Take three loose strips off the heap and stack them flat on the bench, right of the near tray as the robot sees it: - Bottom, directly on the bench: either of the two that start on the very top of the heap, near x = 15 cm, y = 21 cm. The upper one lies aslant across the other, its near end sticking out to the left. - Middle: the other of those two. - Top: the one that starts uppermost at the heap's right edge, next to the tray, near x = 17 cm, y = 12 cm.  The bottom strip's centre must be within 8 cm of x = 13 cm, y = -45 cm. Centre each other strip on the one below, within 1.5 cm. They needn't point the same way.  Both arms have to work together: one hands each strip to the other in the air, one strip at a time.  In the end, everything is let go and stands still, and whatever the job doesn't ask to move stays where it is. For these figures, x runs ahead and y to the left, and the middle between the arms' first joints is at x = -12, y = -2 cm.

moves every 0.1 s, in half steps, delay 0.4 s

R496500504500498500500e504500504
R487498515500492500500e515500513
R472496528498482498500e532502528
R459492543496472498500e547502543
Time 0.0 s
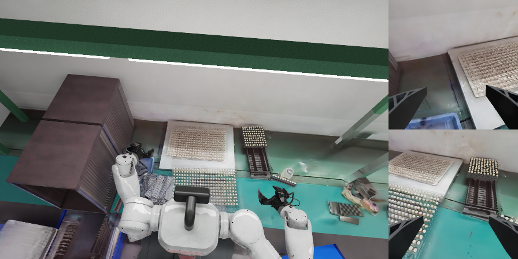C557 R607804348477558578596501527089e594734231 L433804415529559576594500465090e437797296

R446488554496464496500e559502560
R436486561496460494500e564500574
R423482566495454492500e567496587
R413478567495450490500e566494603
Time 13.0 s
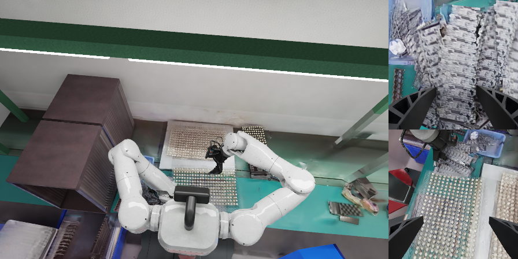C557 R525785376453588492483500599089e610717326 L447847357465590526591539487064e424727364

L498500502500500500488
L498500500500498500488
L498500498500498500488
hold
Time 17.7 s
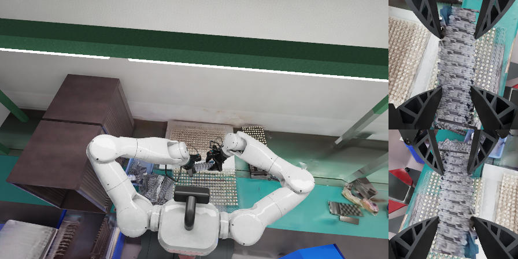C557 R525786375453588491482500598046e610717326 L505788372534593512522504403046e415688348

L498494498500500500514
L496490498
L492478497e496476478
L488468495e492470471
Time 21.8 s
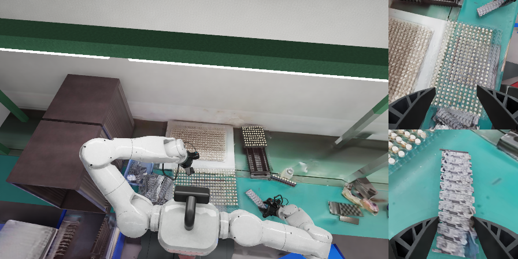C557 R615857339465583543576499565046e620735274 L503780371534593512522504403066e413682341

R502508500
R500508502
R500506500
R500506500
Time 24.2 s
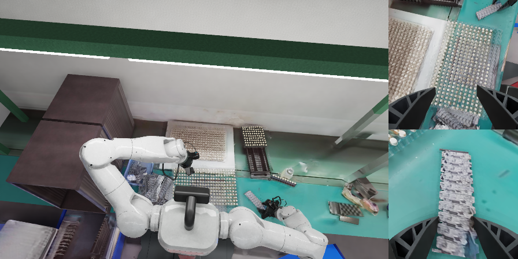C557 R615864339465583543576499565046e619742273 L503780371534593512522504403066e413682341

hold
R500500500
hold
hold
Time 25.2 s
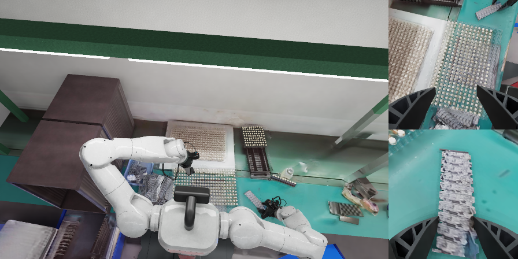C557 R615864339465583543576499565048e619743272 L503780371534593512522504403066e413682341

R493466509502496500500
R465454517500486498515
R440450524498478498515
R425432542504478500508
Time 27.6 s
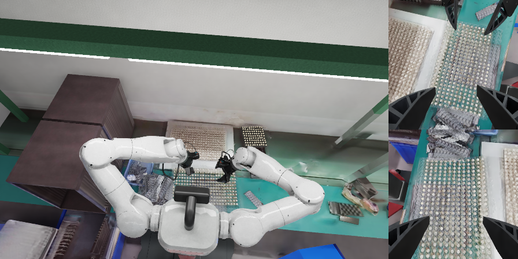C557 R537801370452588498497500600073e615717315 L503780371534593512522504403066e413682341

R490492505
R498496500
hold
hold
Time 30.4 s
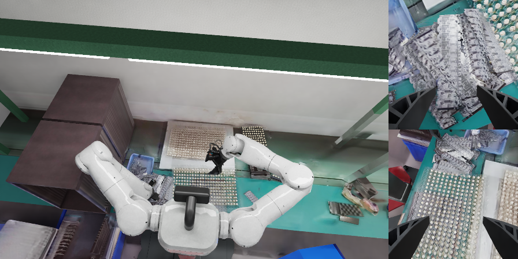C557 R525792375454588492482500598073e607710327 L442838353505596529587510452066e402705347

L496506506496498502491
L497508510496498502495
L499508510
L499510508496500500500
L498510506
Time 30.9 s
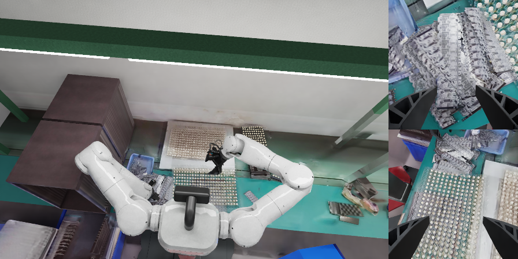C557 R525792375454588492482500598073e607710327 L442838353505596528587510452062e402705347

L497508510496500500500
L497508508
L497508512496500500500
L499508508494498502500
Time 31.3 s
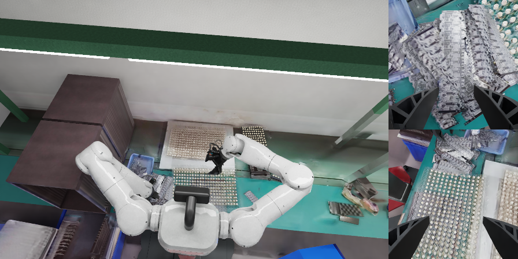C557 R525792375454588492482500598073e607710327 L441840354504597525588509453058e402706348

L499506508
L500508504
L500512502
L500510502
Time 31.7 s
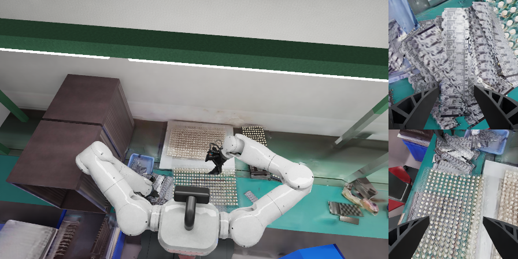C557 R525792375454588492482500598073e607710327 L440842356503597522589507454058e402706348

L500508500
L500508502
L500506502
L502504502
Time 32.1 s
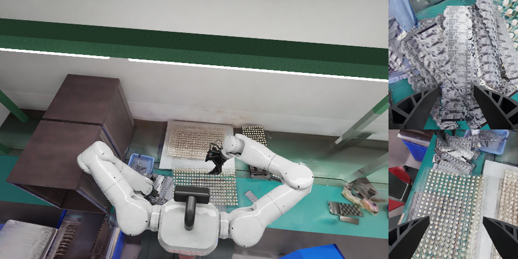C557 R525792375454588492482500598073e607710327 L440844357502598521589508455058e403708349

L502504502
L500504502
L500504502
L502504502
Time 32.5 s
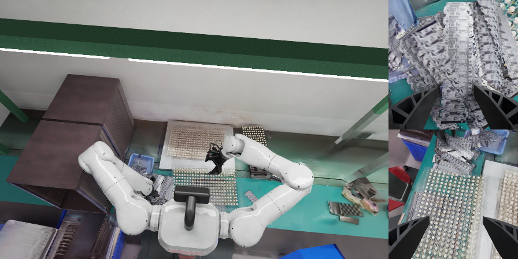C557 R525792375454588492482500598073e607710327 L439845357502598521589508455058e403709349

L502504502
L500504502
L500500500
hold
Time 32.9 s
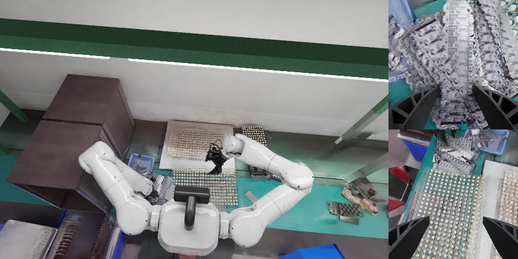C557 R525792375454588492482500598073e607710327 L439846356502598521589508455058e403710350

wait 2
L500500502500500500489
L498500504500500500489
L498502504500500500475
L498502506500500500480
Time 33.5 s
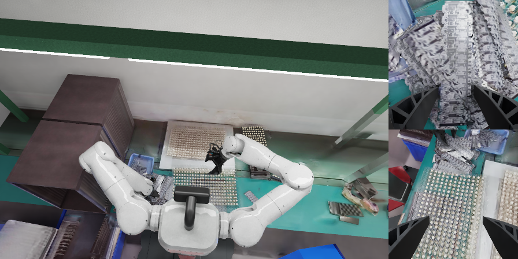C557 R525792375454588492482500598073e607710327 L440846357503598522589508455058e403710350

L500502504500500500488
L502498502500500500488
L500496502500500500488
L500496502
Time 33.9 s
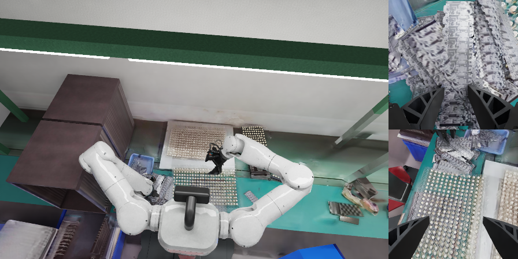C557 R525792375454588492482500598073e607710327 L439846357502598522589508455040e403710350

L500500500
L500500500
hold
hold
hold
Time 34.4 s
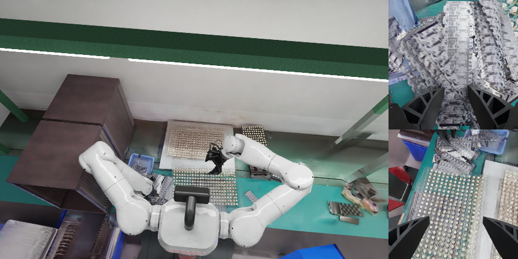C557 R525792375454588492482500598073e607710327 L439845357502598522589508455040e403709350

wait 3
L502484502
L504468502
L522458504502506498490
L535458509502512498490
L561452516502522494490
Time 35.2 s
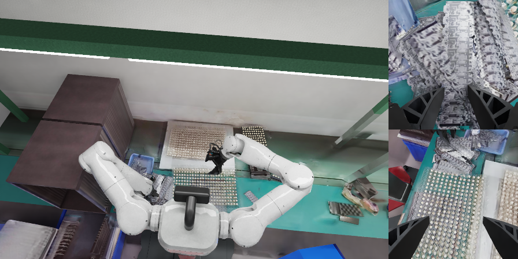C557 R525792375454588492482500598073e607710327 L439845357502598521589508455040e403709350

L586444522501532492490
L594440525501536492490
L596440527503536492490
L596440527503536492490
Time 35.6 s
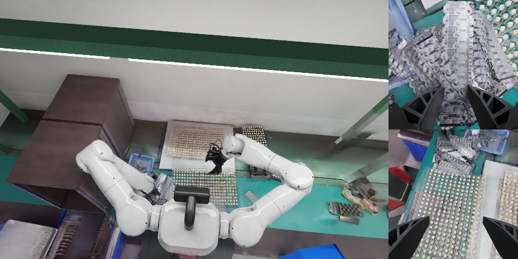C557 R525792375454588492482500598073e607710327 L443838358504598521587507451040e403703348

L596442523501538490490
L596442527503538490490
L594442529503536492490
L594440527503536492490
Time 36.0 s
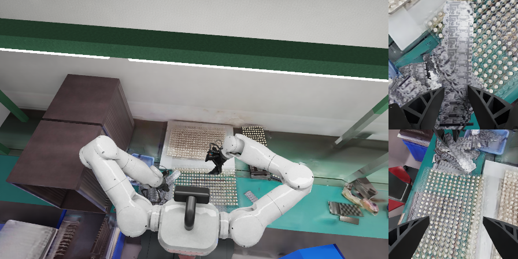C557 R525792375454588492482500598073e607710327 L461827362515597519573502432040e410695349

L596440527503536492490
L592444523503536492490
L590446523503534492490
L563450517502524496490
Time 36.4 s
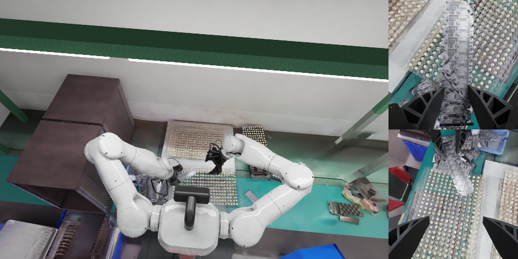C557 R525792375454588492482500598073e607710327 L483814366527595512550497413040e418687349

L539454511502514498490
L518458505502506498490
L506460504
L502476502
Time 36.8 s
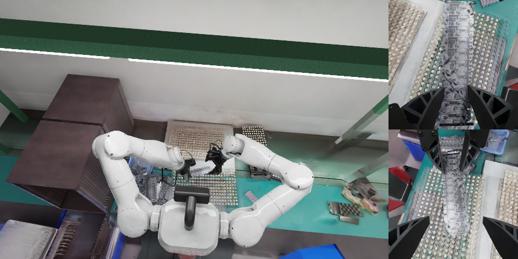C557 R525792375454588492482500598073e607710327 L500804370535594506529495404040e424684349

L502490502
hold
hold
hold
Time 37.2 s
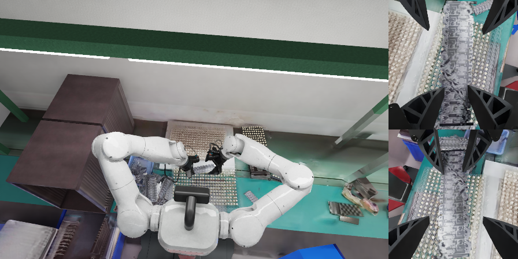C557 R525792375454588492482500598073e607710327 L504795371536593505523496403040e426680347

hold
R500504500
R500506498
R500506498
R500504498500500500460
R500504500500500500460
R500504500500500500468
R500502500500502500487
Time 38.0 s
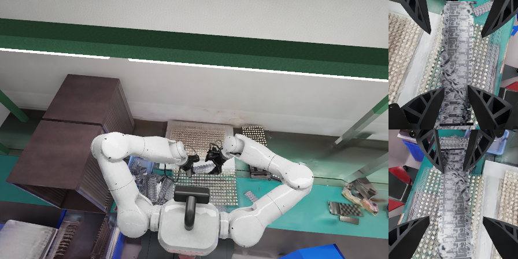C557 R525792375453588492482500598073e607710327 L505794371536593505523496403040e425679346

R500502500500502500488
R502502502500500500488
hold
hold
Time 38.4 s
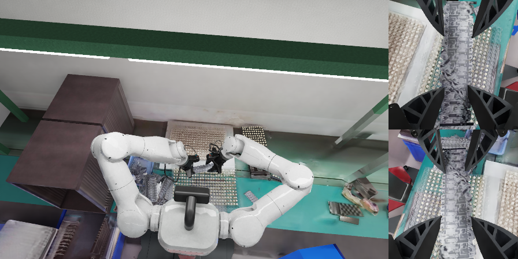C557 R525793375453588492482500598040e607710327 L504794372536593505523496403040e425679346

hold
L500498500500500500527
L500498500500500500527
L498494502502500500518
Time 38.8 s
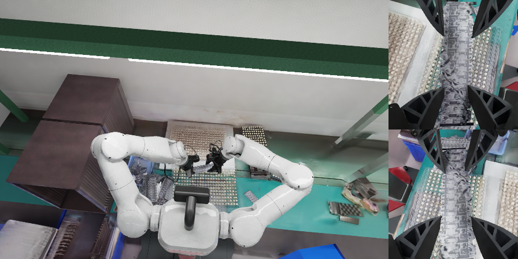C557 R525793375453588492482500598040e607710327 L504794371536593505523496403040e425679346

L494490500
L490478501
L486468501
L486466503
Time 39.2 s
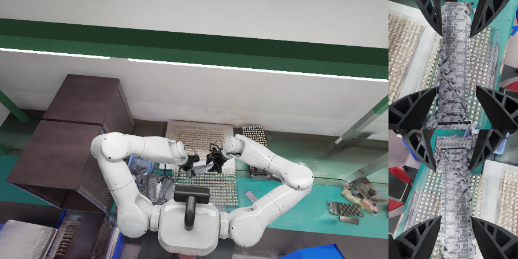C557 R525793375453588492483500598040e607710327 L505794371537593505523496403065e425679346

L486470503
L490484503
L494496502
L496502500
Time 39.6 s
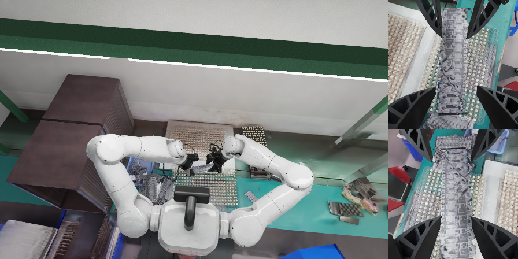C557 R525793375453588492483500598040e607710327 L503789371537593505523496403066e422677343

L496502502
L496502502
hold
hold
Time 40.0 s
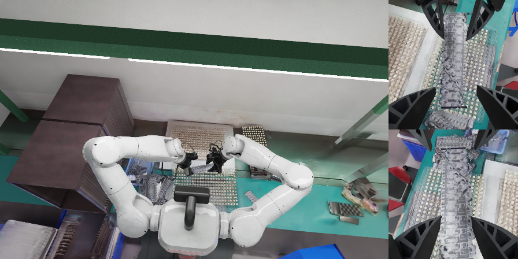C557 R525793375453588492482500598040e607710327 L502786371537593505523496403066e420676340

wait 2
R511506507500504502490e506504494
R546526527500518504490e518512479
R600554547503536508490e535524453
R652582551505550510490e549536428
R697608534505560510490e551546408
R726632497503566508490e548554392
R737650449500570506490e540560383
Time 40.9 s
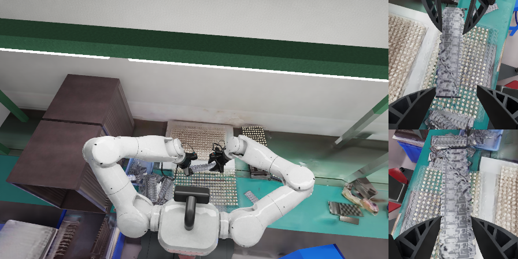C557 R531796379451587496490499600040e610712324 L502786371537593505523497403066e420676340

R725658397498568504490e527560378
R696656353494564504490e513558379
R654642332494556502490e502554388
R616616333494548500490e493540404
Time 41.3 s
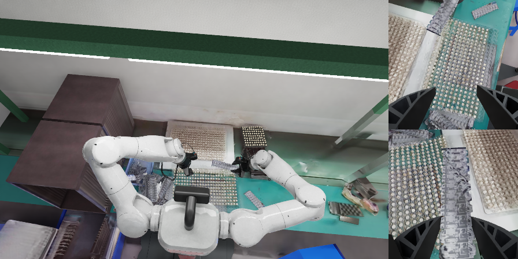C557 R571819383448583522532495595040e619721305 L502786371537593505523497403066e420676340

R572588358492534501490e488534423
R534554411496520500490e491524453
R514520467500508500490e497508482
R504502494
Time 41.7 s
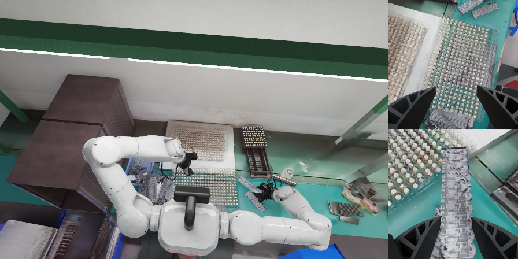C557 R607849355460582541568497573040e622732283 L502786371537593505523497403066e420676340

hold
hold
hold
hold
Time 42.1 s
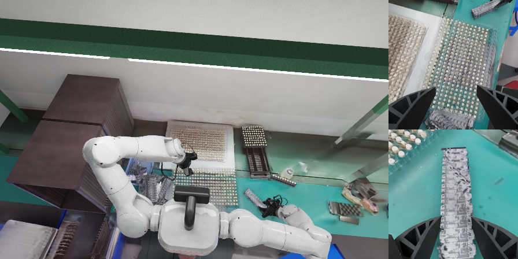C557 R614858339464583543576499564040e620736274 L502786371537593505523497403066e420676340

R500504500
R500508500
R504508502
R504508502
R502508502
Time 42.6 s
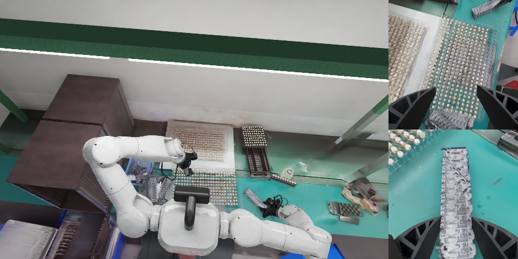C557 R614858339464583543577499564040e620736274 L502786371537593505523497403066e420676340

R502508500498502500490
R502510498
R502506500
R502506500
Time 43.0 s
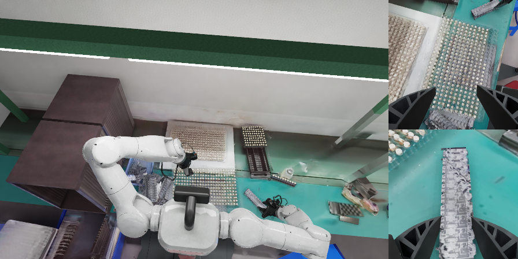C557 R614860339464583543577500564040e620737275 L502786371537593505523497403066e420676340

R504508500
R504510500
R502506500
R502504500
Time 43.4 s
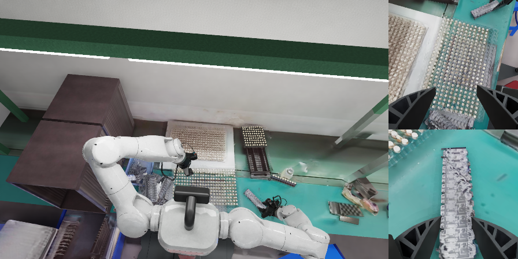C557 R614861339464583543577500564040e620739274 L502786371537593505523497403066e420676340

R502506500
R502506500
hold
hold
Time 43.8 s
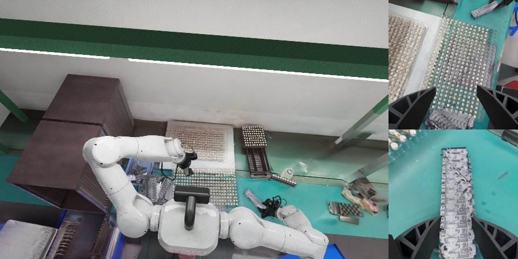C557 R614863339464583543577500564040e619741273 L502786371537593505523497403066e420676340

hold
hold
hold
hold
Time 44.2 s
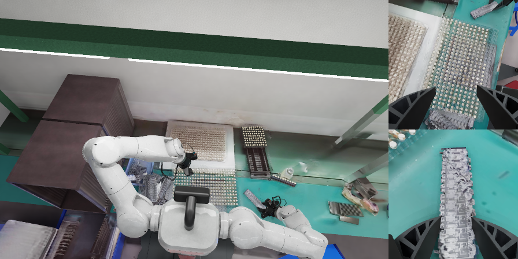C557 R614863340464583543577500564040e619743272 L502786371537593505523497403066e420676340

R500500500500500500514
R500500500500500500514
R500498498500500500510
R500496500
R496480504
R492466507502496498500
R467458514500486498521
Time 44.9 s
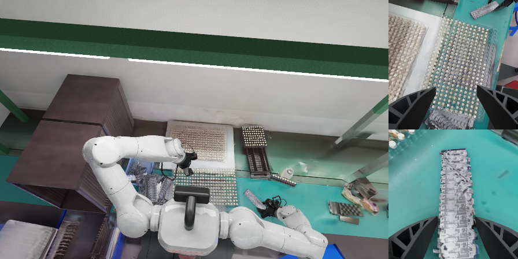C557 R614863339465583543577500564052e619742273 L502786371537593505523497403066e420676340

R465472513498488500521
R455466521500486500511
R434450527500478498500
R413432542504474500500
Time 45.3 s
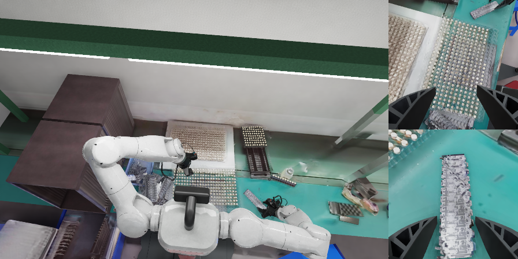C557 R614859340465583542576499565057e620736275 L502786371537593505523497403066e420676340

R411430543504474500500
R411432541502472500500
R411432541500472500500
R411432541500472500500
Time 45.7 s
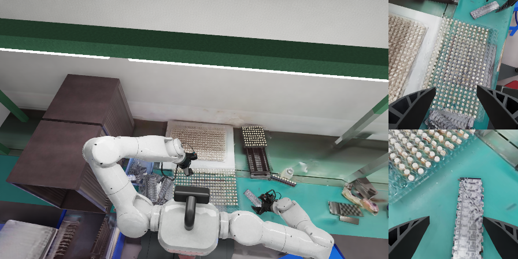C557 R603851343461585535566499575073e620734272 L502786371537593505523497403066e420676340

R411432541502470500500
R411432539502470498500
R411432539502470498500
R409432539502468498500
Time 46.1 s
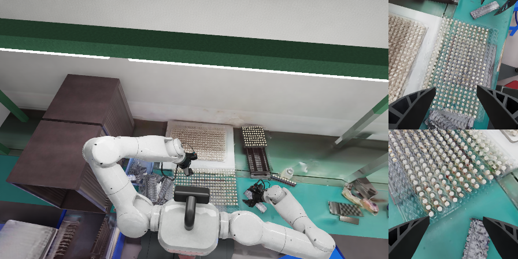C557 R585838351455585527551500586073e620734272 L502786371537593505523497403066e420676340

R410434537500468498500
R410434535500470498500
R412436535502470498500
R410434535502468498500
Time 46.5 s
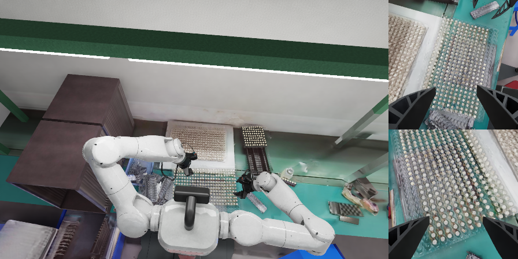C557 R568824358452586517532499595073e621731282 L502786371537593505523497403066e420676340

R410436535500468496500
R412436536500470496500
R416438536500472498500
R420440534502472498500
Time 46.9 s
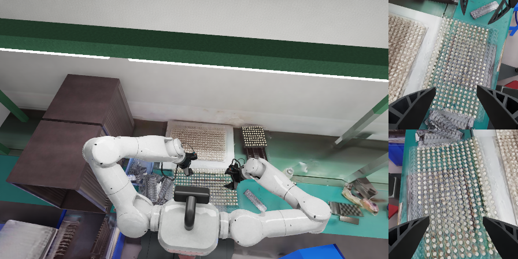C557 R550811365451587507512499599073e620724300 L502786371537593505523497403066e420676340

R438454527502478498500
R453466519500484498500
R475484510500492500500
R488494503
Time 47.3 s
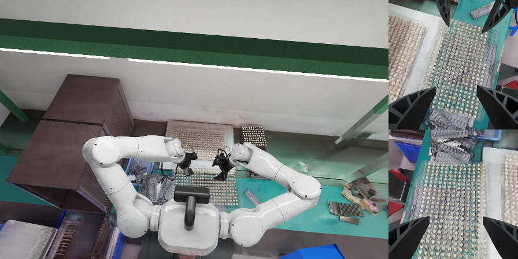C557 R533798372452588496492501600073e613715319 L502786371537593505523497403066e420676340

hold
hold
hold
hold
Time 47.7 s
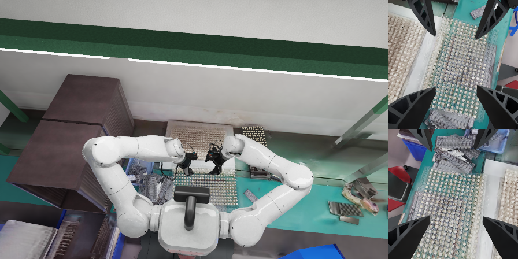C557 R525793375454588492483500599073e607711327 L502786371537593505523497403066e420676340

L504502502e504500504
L512510505500496496500e507506512
L523524510502492494500e514514521
L529540510501488492500e520520533
L535550511499482490500e527528540
L533562514499476490500e532536548
L529574516501472490500e534546552
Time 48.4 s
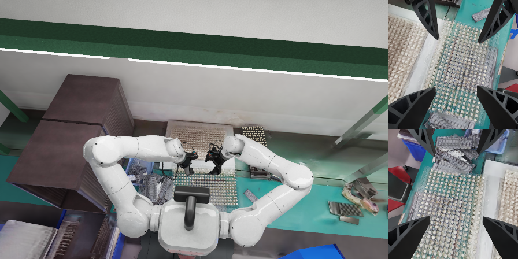C557 R525793375454588492483500598073e607711327 L503787373539592507526497403066e421677342

L519584513499466492500e536556554
L505594508498458496500e540564553
L488602501496454502500e542570551
L469610488495450508500e542578547
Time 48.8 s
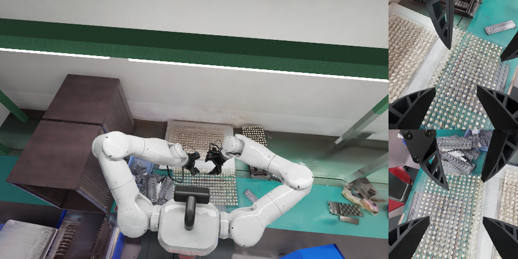C557 R525793375454588492483500598073e607711327 L510797378545588517541496409066e425684350

L452612475495448514500e541582543
L437610455491450519500e541584535
L425602439490450523500e538584527
L415592428490452527500e538582521
